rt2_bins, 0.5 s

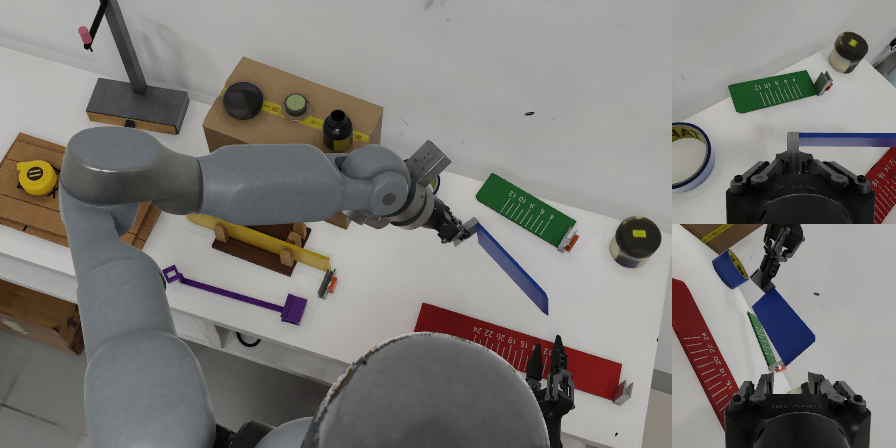R 393 -155 102, 98 15 -15, 20 -46 86, 41. L 538 18 101, 33 -47 -82, -60 -78 21, 13. Camera -80 18 1300, 42 15 -90, 34 -94 0

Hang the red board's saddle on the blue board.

0 109 90 112 195 146 105 154 141 134 124 147 120 62 255
